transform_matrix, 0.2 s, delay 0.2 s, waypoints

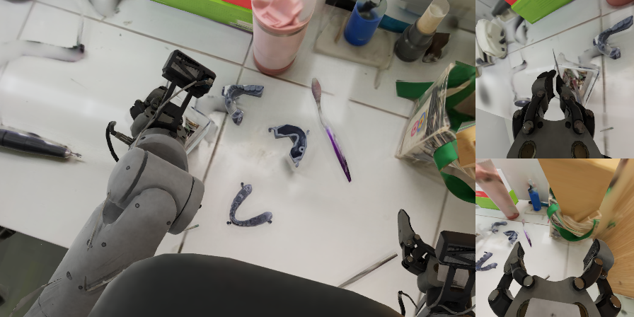R 353 -241 172, 95 14 -29, 15 -99 0, 121. L 403 207 106, 61 27 -74, -13 -89 -43, 0. Camera 187 16 1004, 18 6 -98, 29 -96 0
right matrix: 0.286 0.150 0.946 0.353 0.042 -0.989 0.144 -0.241 0.957 -0.002 -0.289 0.172; gripper: 0.121
left matrix: 0.779 -0.132 0.613 0.403 -0.364 -0.891 0.271 0.207 0.511 -0.434 -0.742 0.106; gripper: 0.000

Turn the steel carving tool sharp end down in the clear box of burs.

left matrix: 0.695 -0.378 0.612 0.409 -0.579 -0.799 0.164 0.212 0.427 -0.468 -0.774 0.111; gripper: 0.006
